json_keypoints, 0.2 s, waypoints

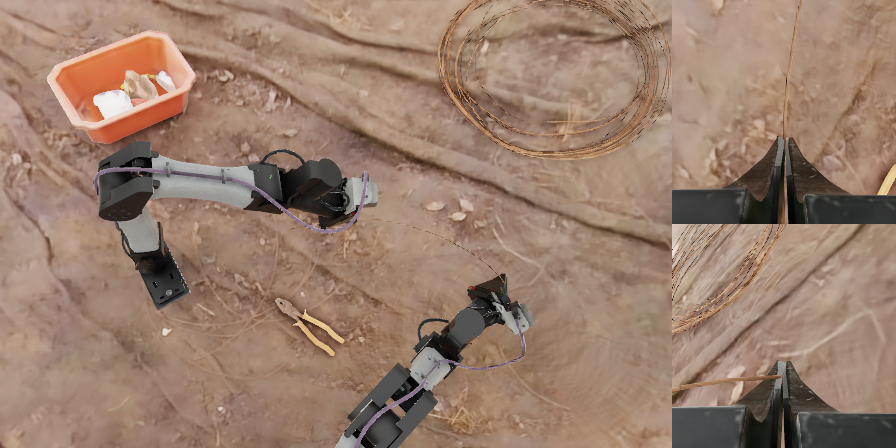R 653 -124 160, 98 20 -3, 15 -82 -56, 0. L 422 137 244, 69 -35 -63, -46 -89 0, 2. Camera 161 -242 1381, 18 32 -93, 87 -50 0
{"right": {"points": [535.4, -147.2, 162.9, 651.5, -115.3, 165.3, 654.5, -132.0, 153.9]}, "left": {"points": [338.7, 179.4, 319.3, 417.0, 127.2, 244.0, 426.8, 146.4, 244.0]}}

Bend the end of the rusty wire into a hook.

{"right": {"points": [533.1, -140.3, 160.5, 645.7, -91.6, 171.5, 654.6, -136.4, 141.0]}, "left": {"points": [339.4, 178.8, 319.1, 418.8, 126.1, 245.4, 428.1, 144.0, 245.4]}}
